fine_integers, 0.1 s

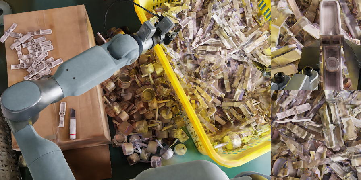R 421 -448 192, 75 32 -57, 40 -92 2, 101. L 609 -199 120, 41 -78 -48, -89 -46 0, 21. Camera 108 60 1105, 27 -5 -96, -18 -98 0
42071,-44751,19226,-25875,-5505,-13505,10140,60874,-19922,12013,19853,-12058,11864,2086

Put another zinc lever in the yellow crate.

42071,-44751,19226,-25875,-5505,-13505,10140,59347,-24398,11302,19980,-12113,11742,0
